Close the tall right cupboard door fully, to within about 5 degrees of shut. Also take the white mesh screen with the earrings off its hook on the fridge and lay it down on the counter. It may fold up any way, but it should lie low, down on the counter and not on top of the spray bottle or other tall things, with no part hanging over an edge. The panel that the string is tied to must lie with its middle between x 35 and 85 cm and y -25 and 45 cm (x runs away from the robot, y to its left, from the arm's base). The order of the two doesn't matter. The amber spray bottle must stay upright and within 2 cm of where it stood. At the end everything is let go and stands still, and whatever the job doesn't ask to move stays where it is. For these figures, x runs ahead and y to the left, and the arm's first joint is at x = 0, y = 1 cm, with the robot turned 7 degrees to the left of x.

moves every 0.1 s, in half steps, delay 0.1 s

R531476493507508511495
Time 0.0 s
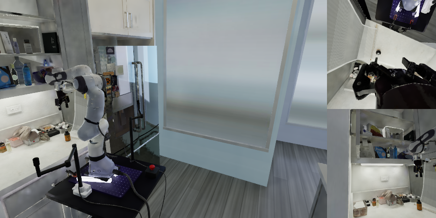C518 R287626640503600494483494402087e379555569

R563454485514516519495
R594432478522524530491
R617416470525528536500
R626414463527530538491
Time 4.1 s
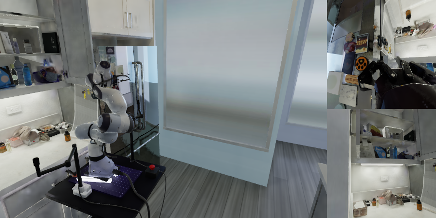C518 R359572647451553570418501442052e432603510

R451500556
R462498541
R476494526
R476492496
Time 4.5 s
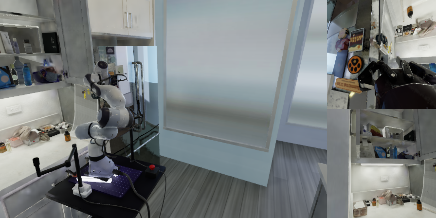C518 R353573652451553569418501442052e431597513

R476488470
R463488445
R452492424
R458500428
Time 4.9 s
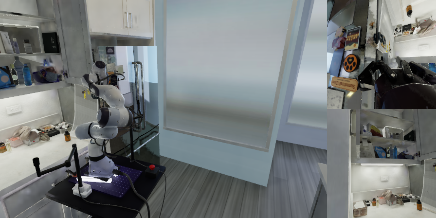C518 R349572650452553570418502443052e430597513

R453504422494496501500
R449506421494496501500
R441508415494496501500
R454508432494496501500
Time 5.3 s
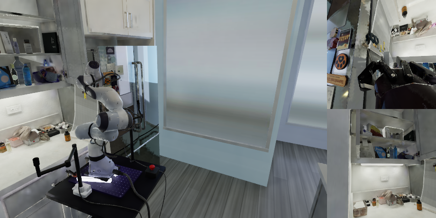C518 R342571640452552571418502443052e430601510

R450508433494496501500
R444508433492496501500
R434508426492496501500
R443506435492494501500
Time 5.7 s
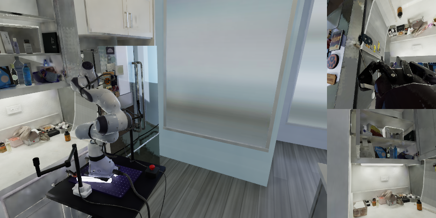C518 R334571631452552571418502443052e429603508

R439506437492494501500
R433506436492494501500e492494495
R424506431492494501500e490488497
R437506444492496499500
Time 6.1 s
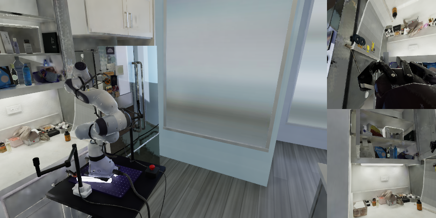C518 R325571623452552571418502443052e428603507

R430506448492496499500
R422506451492496499500
R410504450492496499500
R421498459492496499500
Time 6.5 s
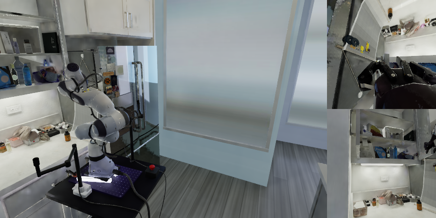C518 R317573616452552571418502443052e426602505

R413492462492494501500
R405490466492494501500
R395488465494494501500
R408490470494494501500
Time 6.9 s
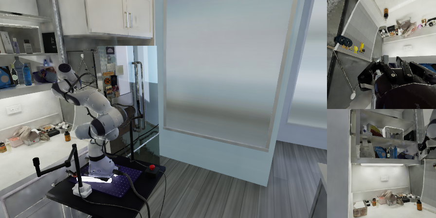C518 R306573611452552571418502443052e423598505

R404490476494496501500
R401488479492496501500
R393488481494498501500
R409486486494498501500
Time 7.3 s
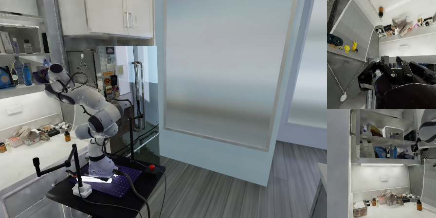C518 R295574606451552570419502442052e419592507

R404486492494498501500
R398486493494498501500
R390486495494498501500
R406488496494498501500
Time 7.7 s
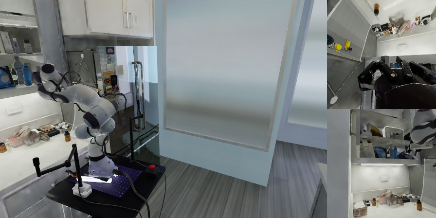C518 R283574605452552570419502442052e412585507

R400488501492498501500
R397486503492498501500
R387486504494498501500
R403486506494498501500
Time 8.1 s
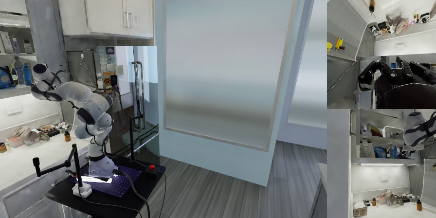C518 R271574604452553570418502442052e403579509

R399486511494498501500
R396486515494498501500
R390484519494498503500
R406484516496498502500
